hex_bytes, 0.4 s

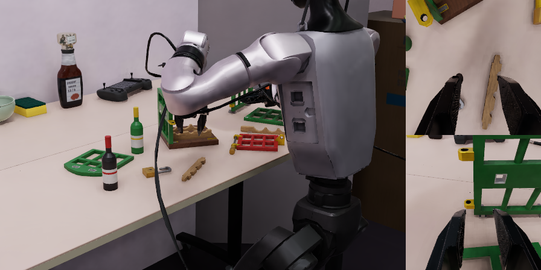R 127 413 1535, -83 27 48, 50 0 87, 29. L -26 385 1157, -1 92 40, 98 10 -20, 35. Camera 466, 0 32 95, 100 0 0

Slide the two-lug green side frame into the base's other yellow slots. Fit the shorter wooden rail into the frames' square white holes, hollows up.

8028097FF8017FC80AA5075189186177A57290E90B
